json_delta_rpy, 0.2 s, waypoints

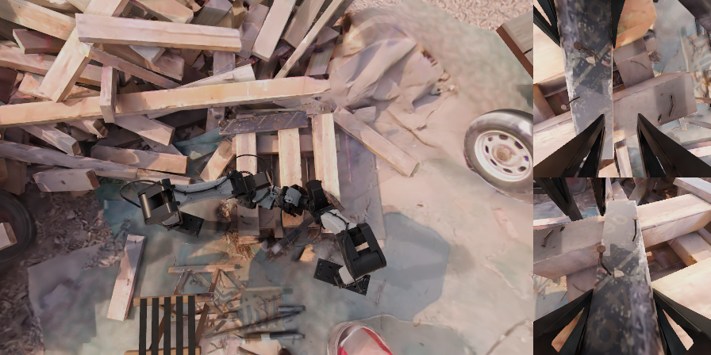R 223 -40 13, 1 77 -64, 100 -1 0, 75. L 178 71 61, -2 -23 -97, -100 1 2, 42. Camera 50 -18 1168, 20 6 -98, 31 -95 0

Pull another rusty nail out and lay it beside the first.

{"right": {"position": {"x": -5.3, "y": -16.8, "z": -24.0}, "rotation": {"roll": -5.8, "pitch": 2.4, "yaw": -3.6}, "grip": 0.35}, "left": {"position": {"x": 54.8, "y": 2.0, "z": 11.3}, "rotation": {"roll": -15.6, "pitch": -0.2, "yaw": -2.0}}}
